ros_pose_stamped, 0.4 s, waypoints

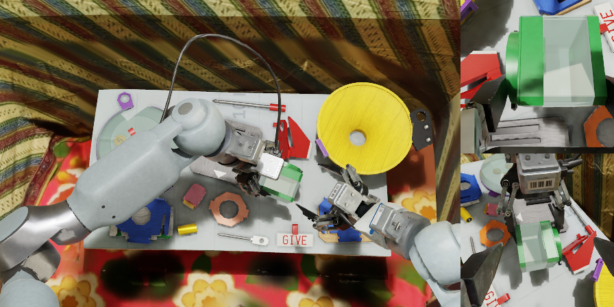R 368 -138 221, 46 65 -61, 88 -44 19, 86. L 405 -78 107, -6 -52 -85, -95 29 -11, 74. Camera 117 -5 1316, 27 2 -96, 7 -100 0
right_pose: {position: {x: 0.3680, y: -0.1376, z: 0.2211}, orientation: {x: -0.739, y: -0.508, z: -0.415, w: 0.154}}
right_gripper: {position: 0.0860}
left_pose: {position: {x: 0.4055, y: -0.0780, z: 0.1074}, orientation: {x: 0.562, y: -0.781, z: 0.201, w: 0.185}}
left_gripper: {position: 0.0740}

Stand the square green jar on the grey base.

right_pose: {position: {x: 0.3681, y: -0.1375, z: 0.2214}, orientation: {x: -0.739, y: -0.509, z: -0.415, w: 0.154}}
right_gripper: {position: 0.0856}
left_pose: {position: {x: 0.4161, y: -0.0764, z: 0.1291}, orientation: {x: 0.397, y: -0.898, z: 0.183, w: 0.039}}
left_gripper: {position: 0.0580}
